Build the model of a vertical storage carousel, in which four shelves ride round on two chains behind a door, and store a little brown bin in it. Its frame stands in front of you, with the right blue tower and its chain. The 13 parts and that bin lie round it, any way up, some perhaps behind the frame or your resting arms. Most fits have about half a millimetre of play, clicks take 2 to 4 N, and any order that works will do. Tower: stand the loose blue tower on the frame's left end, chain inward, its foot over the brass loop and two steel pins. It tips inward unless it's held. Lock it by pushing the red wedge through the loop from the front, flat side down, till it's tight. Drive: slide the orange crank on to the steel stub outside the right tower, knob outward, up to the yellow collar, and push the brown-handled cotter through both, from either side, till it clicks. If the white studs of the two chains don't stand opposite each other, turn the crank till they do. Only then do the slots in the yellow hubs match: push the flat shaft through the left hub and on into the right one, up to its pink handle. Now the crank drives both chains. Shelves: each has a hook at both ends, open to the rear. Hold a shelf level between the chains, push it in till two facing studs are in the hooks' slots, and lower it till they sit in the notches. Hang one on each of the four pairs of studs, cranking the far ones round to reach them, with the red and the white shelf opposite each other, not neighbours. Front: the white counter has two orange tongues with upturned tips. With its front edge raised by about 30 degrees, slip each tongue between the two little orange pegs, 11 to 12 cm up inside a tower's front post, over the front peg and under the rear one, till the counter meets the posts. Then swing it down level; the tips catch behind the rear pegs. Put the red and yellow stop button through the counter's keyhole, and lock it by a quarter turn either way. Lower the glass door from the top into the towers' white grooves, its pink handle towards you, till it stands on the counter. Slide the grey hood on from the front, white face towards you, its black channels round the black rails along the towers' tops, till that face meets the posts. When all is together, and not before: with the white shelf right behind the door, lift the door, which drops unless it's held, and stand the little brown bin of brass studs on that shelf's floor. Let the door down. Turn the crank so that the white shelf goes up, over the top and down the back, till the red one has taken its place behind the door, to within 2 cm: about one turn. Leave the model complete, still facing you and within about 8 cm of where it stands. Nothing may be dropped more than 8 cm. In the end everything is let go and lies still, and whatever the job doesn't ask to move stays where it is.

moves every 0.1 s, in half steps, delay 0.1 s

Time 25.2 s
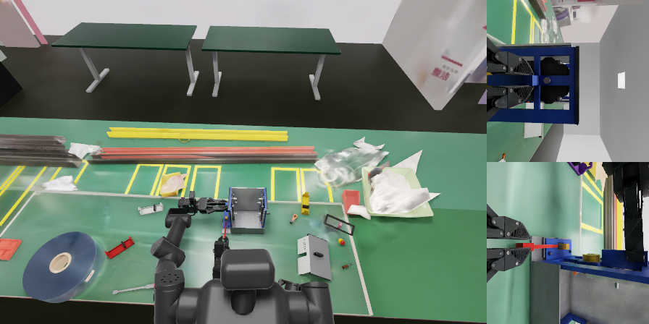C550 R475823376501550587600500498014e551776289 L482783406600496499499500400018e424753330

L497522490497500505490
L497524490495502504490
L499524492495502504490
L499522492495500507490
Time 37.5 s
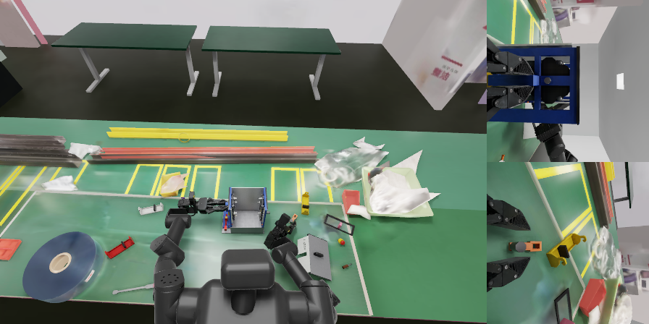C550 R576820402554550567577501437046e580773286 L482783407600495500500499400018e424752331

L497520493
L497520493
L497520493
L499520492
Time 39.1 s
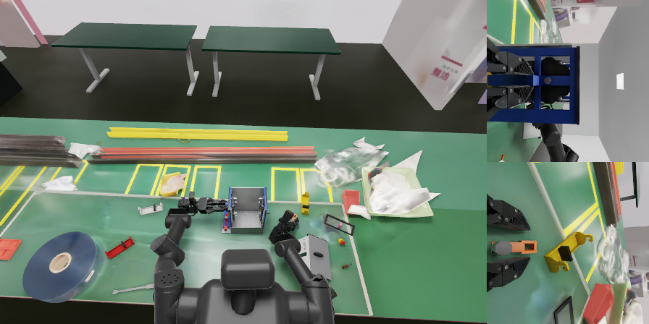C550 R583829411553553566578500437046e578772293 L482783407600495500500499400018e424752331

R508500510 L497520493
R508502510e508494513 L497520493
R507500507e509494511 L497520493
R507498505 L497520493
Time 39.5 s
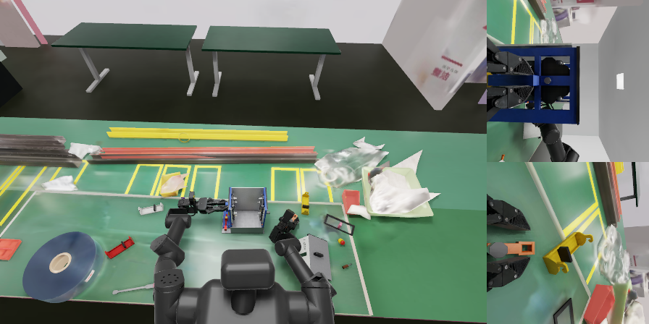C550 R583829412553553566578500437046e579771294 L482783407600495500500499400018e424752331

R505498503 L499520492
R505498503 L499520492
R503498502 L497520493
R503498502 L497520493
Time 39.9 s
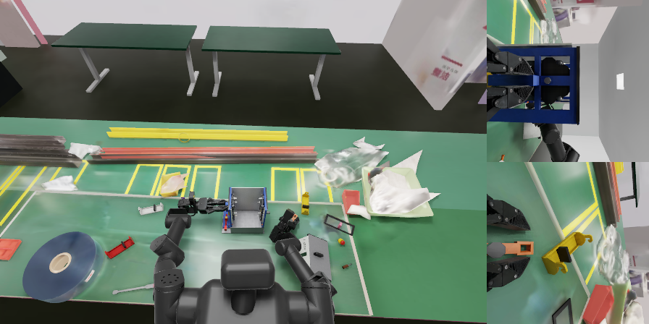C550 R583829412553553566578500437046e579771295 L482783407600495500500499400018e424752331

L497520493
L497520493
L499520492
L497520493
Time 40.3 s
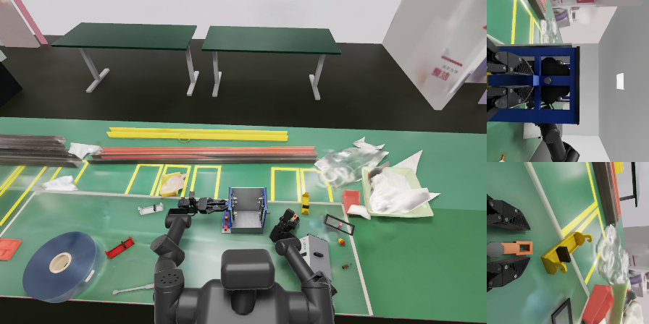C550 R584829412554553566578500437046e579771295 L482783407600495500500499400018e424752331

L497520493
L497520493
L497520493
L499520492
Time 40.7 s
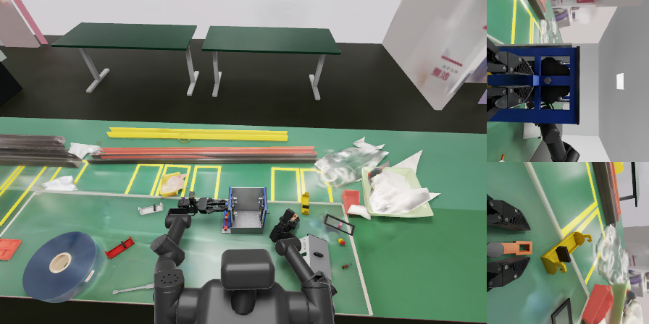C550 R584829412554553566578500437046e579771295 L482783407600495500500499400018e424752331

R506500502 L499520492
R509498504 L497520493
R507498505 L497520493
L497520493
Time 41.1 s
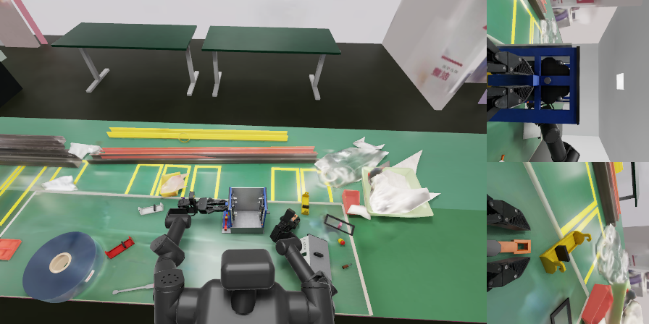C550 R585829413554552566577500437046e579771295 L482783407600495500500499400018e424752331

R500500500500500500463 L497520493
R500500500500500500463 L497520493
R500500500500500500472 L497520493
R498500499500500500488 L497520493
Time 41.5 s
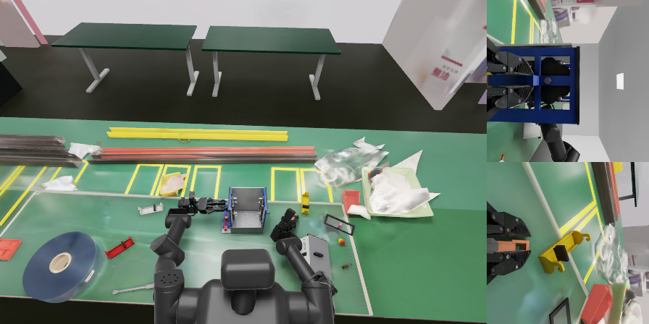C550 R585829413554552566577500437023e579770295 L482783407600495500500499400018e424752331

R498500499500500500487 L497520493
R500500500500500500487 L497520493
R500466500 L499520492
R500430500 L497520493
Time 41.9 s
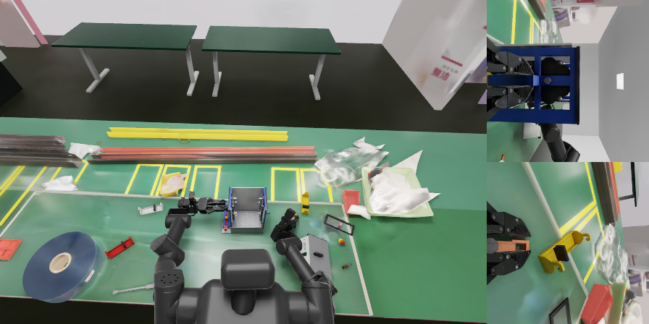C550 R585828413554553566577500437023e580770295 L482783407600495500500499400018e424752331

R499426509509490487490 L497520493
R496444512514482473490 L497520493
R489464505512478469490 L497520493
R484462506513478470490 L497520493
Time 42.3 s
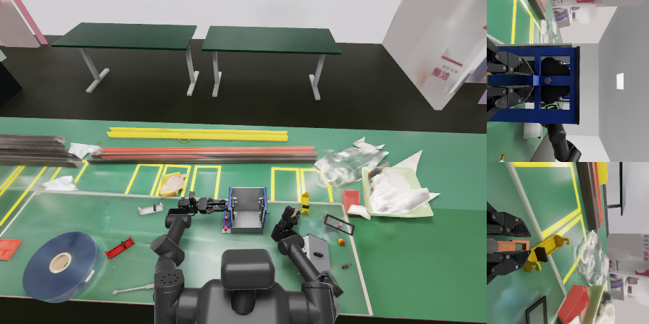C550 R585815415554542573582494443023e585769294 L482783407600495500500499400018e424752331

R483462507513478470490 L497520493
R478464507512476469490 L497520493
R478462507512476469490 L497520493
R477462508512476469490 L497520493
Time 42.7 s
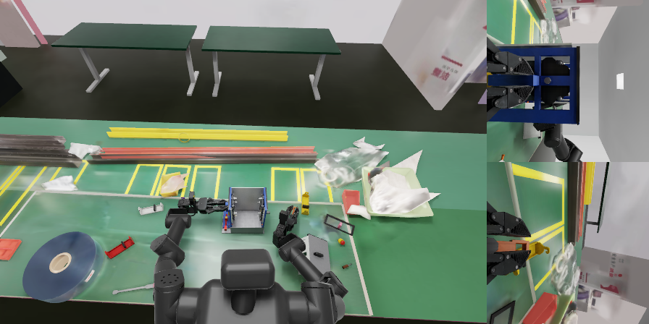C550 R581806416547521586587478457023e591767292 L482783407600495500500499400018e424752331

R474462509512476469490e517492493 L497520493
R474464506511476471490e517492493 L497520493
R476468503509478470490 L497520493
R476468503510478468490 L497520493
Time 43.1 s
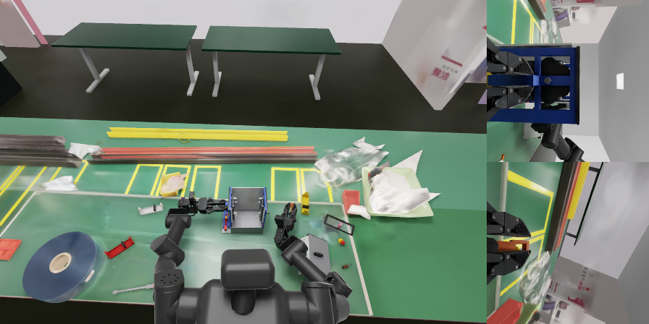C550 R576798418535504594587461469023e595765291 L482783407600495500500499400018e424752331

R472466505510478468490 L497520493
R473468503510478468490 L499520492
R475468504510480468490 L497520493
R475468504510480468490 L497520493
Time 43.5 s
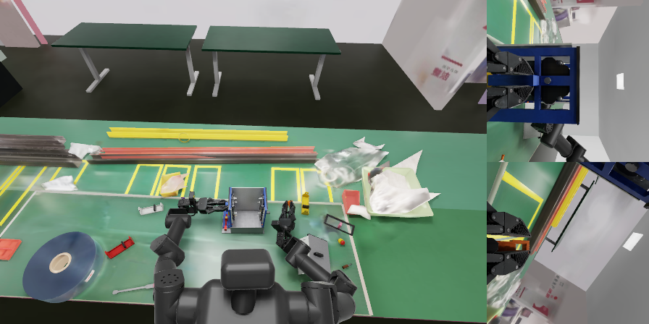C550 R571792419521492597581446478023e599762292 L482783407600495500500499400018e424752331

R472468505510480465490 L497520493
R476470503510480465490 L497520493
R476472503510480465490 L497520493
R476472503510482465490 L497520493
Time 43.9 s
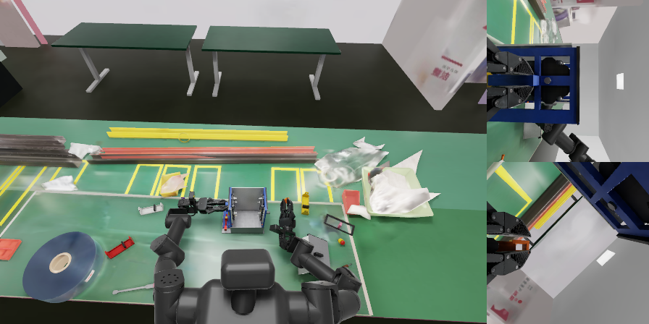C550 R564785419501481598566426485023e604757294 L482783407600495500500499400018e424752331

R476474503511482466490e515484503 L497520493
R477474501511482466490e515484503 L497520493
R483478500510484465490 L497520493
R483478500510484465490 L497520493
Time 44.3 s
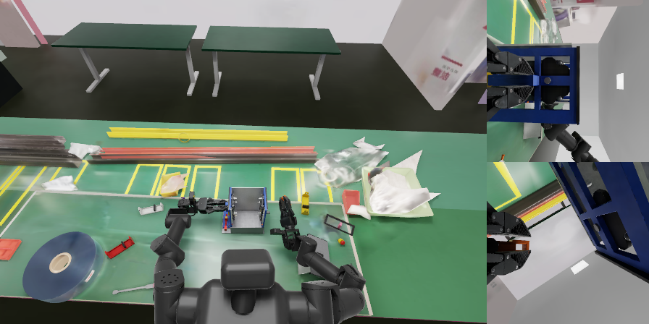C550 R559780419485476596550415486023e607754295 L482783407600495500500499400018e424752331

R483480500511484466490 L497520493
R483482500514484466490 L497520493
R492490501509492480490 L499520492
R499496502503498495490 L497520493
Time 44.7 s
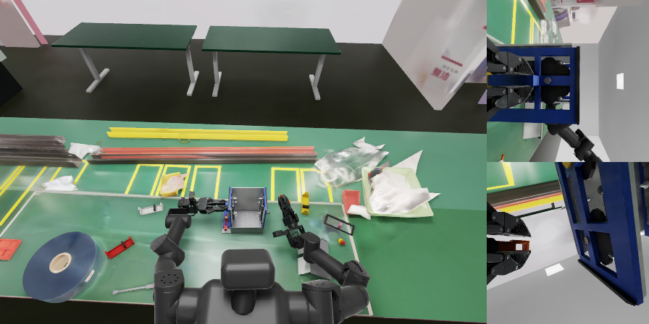C550 R556776419468473591530406482023e610750297 L482783407600495500500499400018e424752331

L497520493
L497520493
L497520493
L497520493
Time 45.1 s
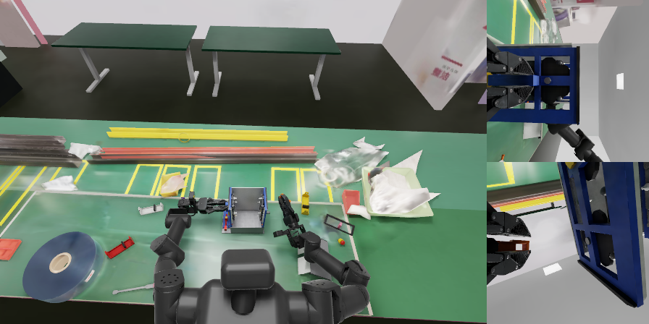C550 R556776419468473591530406482023e610749298 L482783407600495500500499400018e424752331

L497520493
L497520493
R492496497506494485490 L497520493
R486492495511488471490 L497520493
R491490499514486466490 L497520493
R491490499517486465490 L497520493
R492494497517486465490 L497520493
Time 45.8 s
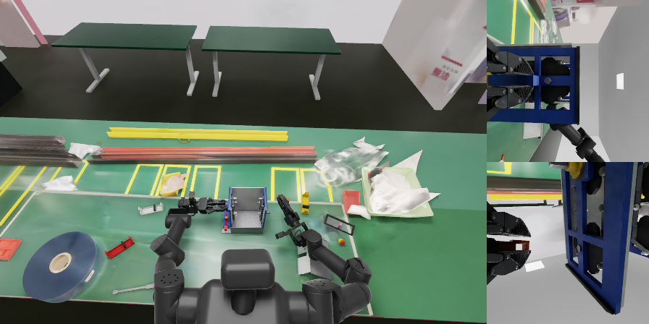C550 R552775418453473584511404475023e612746300 L482783407600495500500499400018e424752331

R492496494516486467490 L497520493
R493496495516486467490 L497520493
R492496494517486468490 L497520493
R493496495517486468490 L497520493
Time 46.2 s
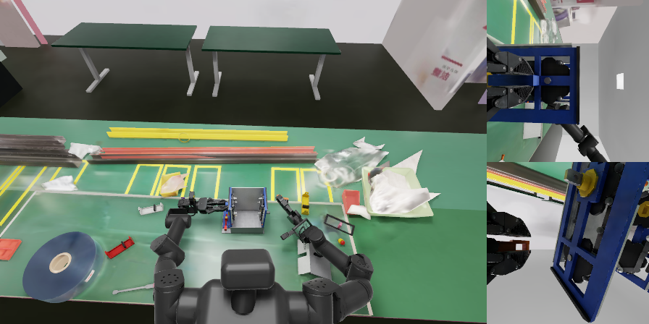C550 R549774416440475576494407465023e613743302 L482783407600495500500499400018e424752331

R493500495517486468490 L497520493
R496500495517486468490 L497520493
R495502494517484468490 L497520493
R496502495517484468490 L499520492
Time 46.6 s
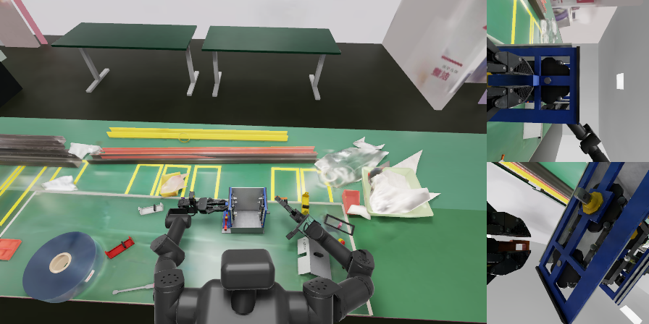C550 R546775414425483564476417450023e613739305 L482783407600495500500499400018e424752331

R498504496517484468490 L497520493
R496506495517482468490 L497520493
R496506495517482468490 L497520493
R498508496516484470490 L497520493
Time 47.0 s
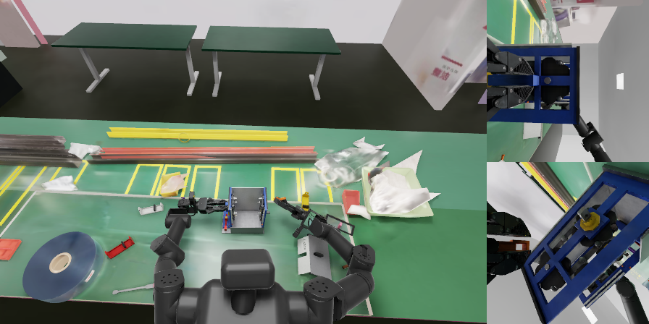C550 R545777412414495552466431436023e614736309 L482783407600495500500499400018e424752331

R498508496516482470490 L497520493
R499512494516482470490 L497520493
R498512496516482470490 L497520493
R499516494516480470490 L497520493
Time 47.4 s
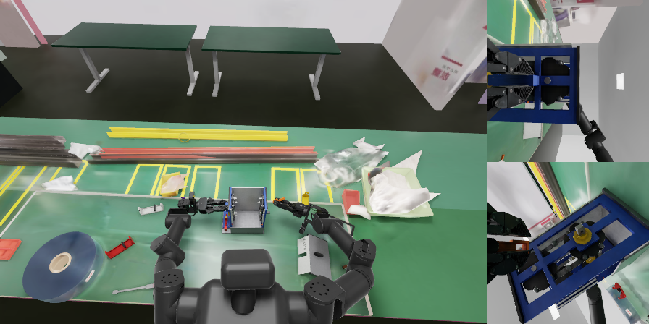C550 R544781410409510540461447424023e613732313 L482783407600495500500499400018e424752331

R502514497516480470490 L497520493
R503518495517480473490 L497520493
R502522494517480473490 L497520493
R502528494515478472490 L497520493
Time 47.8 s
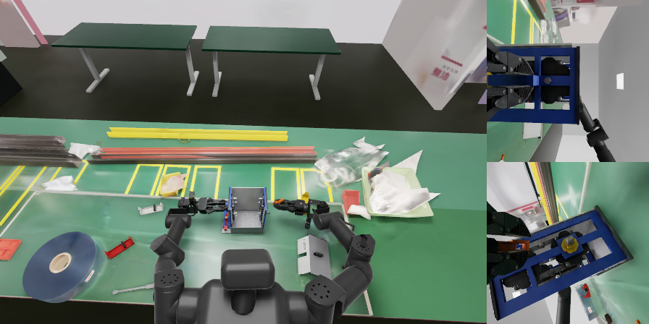C550 R545785409407524529464463414023e612730316 L482783407600495500500499400018e424752331

R505526493515478472490 L497520493
R505528496515478472490 L497520493
R505532493515476472490 L497520493
R503534495515476472490e482500519 L497520493
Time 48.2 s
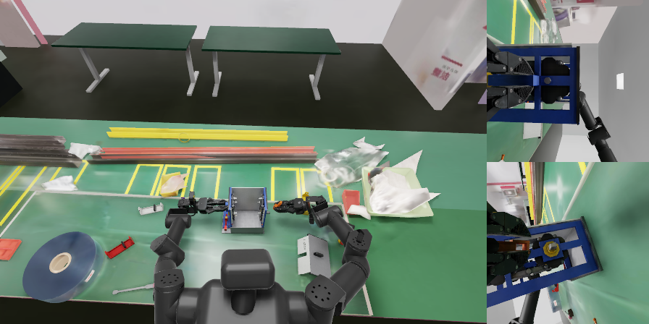C550 R546793406411543515475481405023e608728321 L482783407600495500500499400018e424752331

R503536495513478470490 L497520493
R502530501512480476490 L497520493
R500528500509482480490 L497520493
R500524500508486481490 L497520493
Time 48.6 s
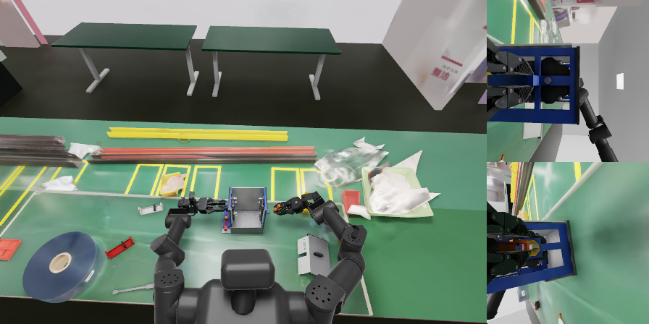C550 R547800405419559506487493401023e605727325 L482783407600495500500499400018e424752331

R500512500504492491490 L497520493
R500508503503494492490 L497520493
R500514503504492491490 L497520493
R499512502504492491490 L497520493
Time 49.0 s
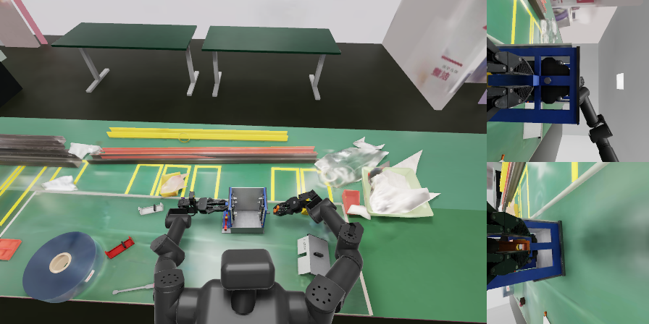C550 R547803405424565503493497400023e603727327 L482783407600495500500499400018e424752331

R497512500503494492490 L497520493
R499512502503494492490 L497520493
R499512502506492492490 L497520493
R499508502505494493490 L497520493
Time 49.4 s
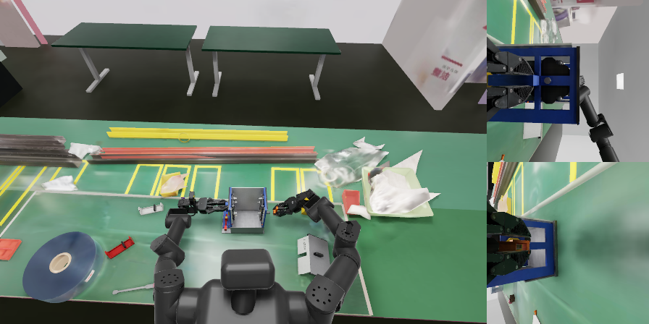C550 R547806405428569501498500400023e601727328 L482783407600495500500499400018e424752331

L497520493
L497520493
L497520493
L497520493
L497520493
L497520493
L497520493
L497520493
R494500501 L497520493
R490500500 L497520493
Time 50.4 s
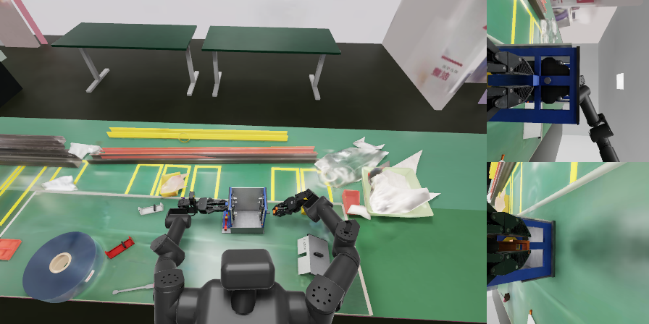C550 R547806406429570501499501400023e600727329 L482783407600495500500499400018e424752331

R488500499 L497520493
R488502499 L497520493
R487502501502500501490 L497520493
R488500499 L497520493
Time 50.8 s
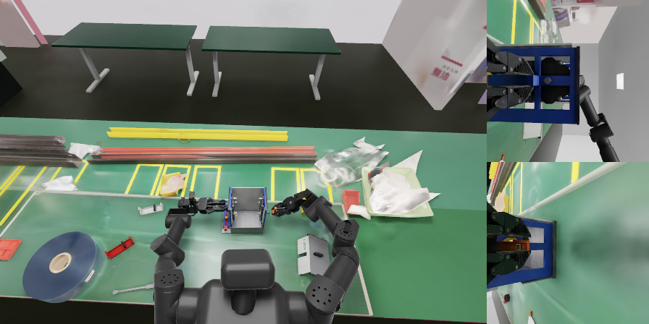C550 R545806406429570502498501400023e600727329 L482783407600495500500499400018e424752331

R490502498 L497520493
R490502498 L497520493
R490502498 L497520493
R487500498 L497520493
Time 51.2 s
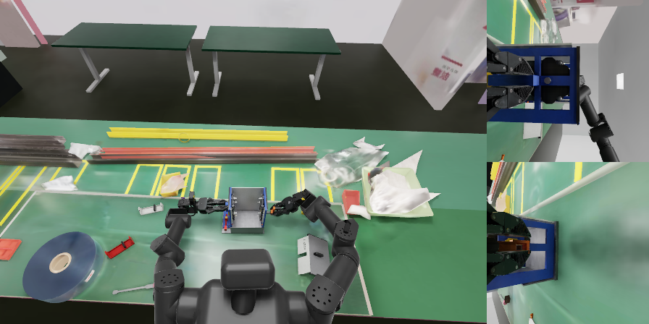C550 R543807406429570502498501400023e600727329 L482783407600495500500499400018e424752331

R487500498 L497520493
R487500498 L497520493
R487500498 L497520493
R486500500 L497520493
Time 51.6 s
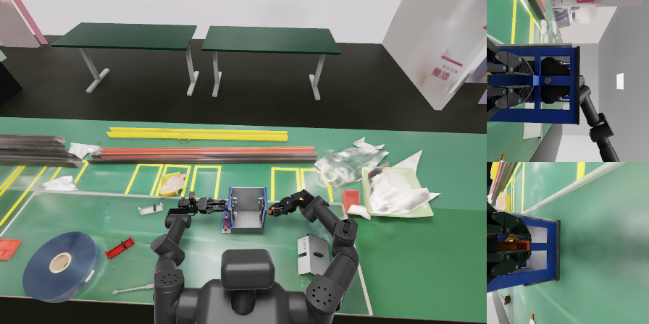C550 R541807406429570502498501400023e600727329 L482783407600495500500499400018e424752331

R486500500 L497520493
R486500500 L497520493
R486498500 L497520493
R484498498 L497520493
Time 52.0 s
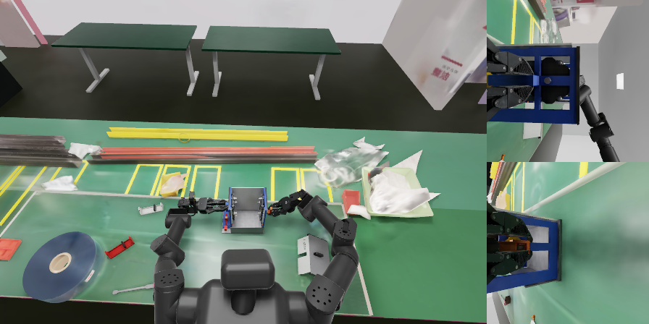C550 R539807406429570502498501400023e599727330 L482783407600495500500499400018e424752331

R481498499 L497520493
R481498499 L497520493
R482498497 L497520493
R480496498500496503490 L497520493
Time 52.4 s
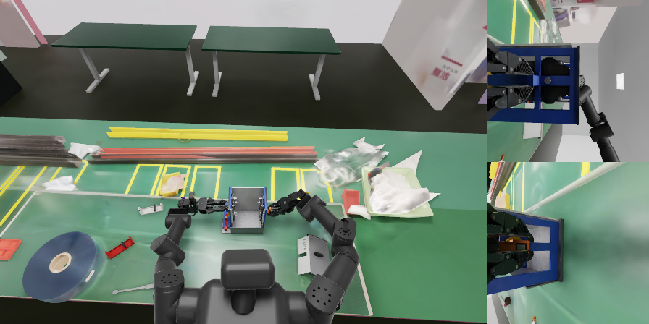C550 R537807406429570502498501400023e599726330 L482783407600495500500499400018e424752331

R481496496 L497520493
R478496497 L499520492
R500500500500500500490 L499520492
L499520492
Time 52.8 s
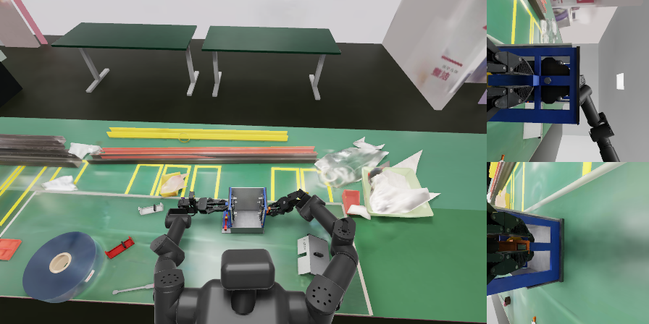C550 R537807406429570502498501400023e599726330 L482783407600495500500499400018e424752331

L499520492
L499520492
R491498499 L499520492
R487498498503502500490 L499520492
R487498498 L499520492
R500500500500500500490 L499520492
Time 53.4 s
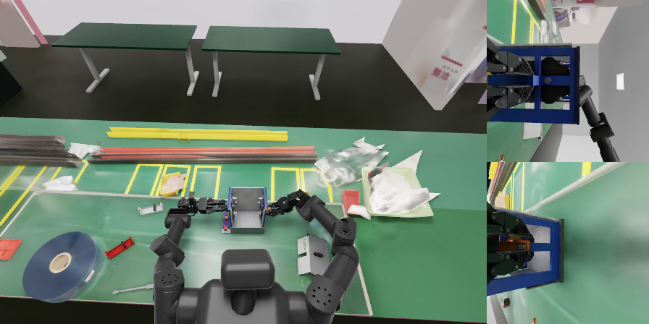C550 R537807406430571504497502400023e600726330 L482783407600495500500499400018e424752331

L499520492
L499520492
L499520492
L499520492
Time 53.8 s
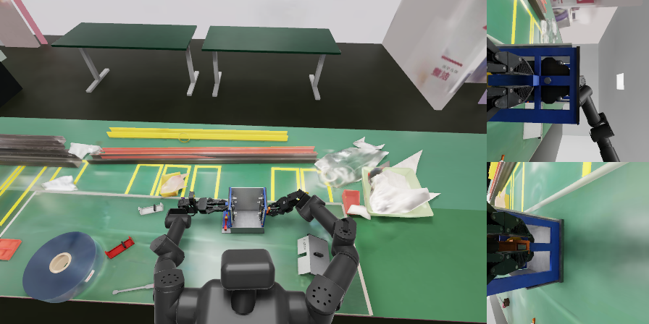C550 R537807406430571503497502400023e600726329 L482783407600495500500499400018e424752331

R493498500503502500490 L499520492
R488498499 L499520492
R485496497 L499520492
R481496496 L499520492
R476494496503498502490 L499520492
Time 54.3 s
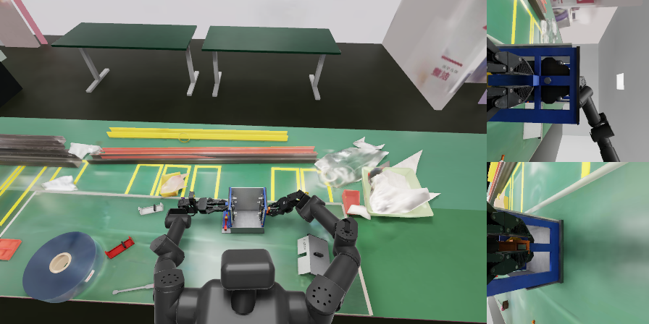C550 R537807406431572505495502400023e601725329 L482783407600495500500499400018e424752331

R475494494 L499520492
R500500500500500500490 L499520492
L499520492
L499520492
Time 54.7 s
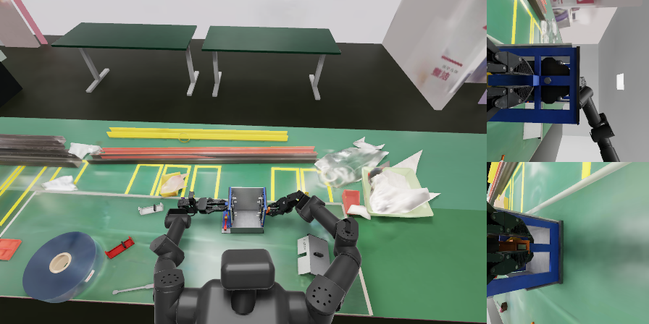C550 R537807406431572506495503400023e601725329 L481783407600495500500499400018e424752331

L500520493
L501520491
R497500500500500500516 L499520492
R497500500500500500516 L500520490
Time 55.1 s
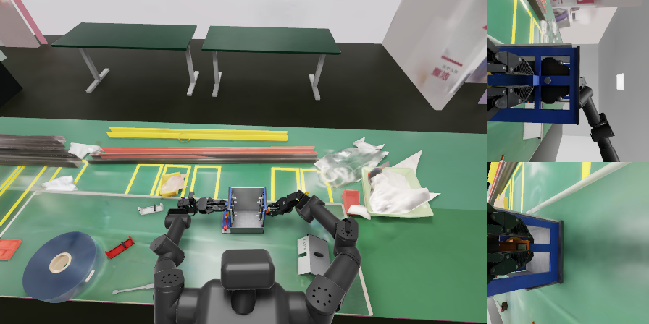C550 R536807406431572506495503400024e601725329 L481783407600495500500499400018e424752331

R498500499500500500513 L501520491
R503500500500500500506 L501520491
L500520490
R504500501 L499520492
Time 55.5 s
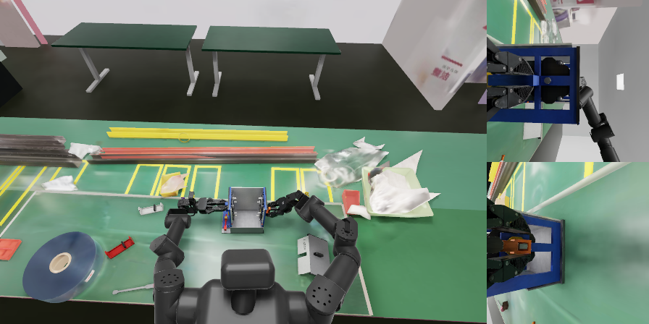C550 R536807406430572505495503400037e601725329 L481783407600495500500499400018e424752331

L501520491
L499520492
L499520492
L500520493
R518482498 L500520493
R536464498 L499520492
R543454501 L500520490
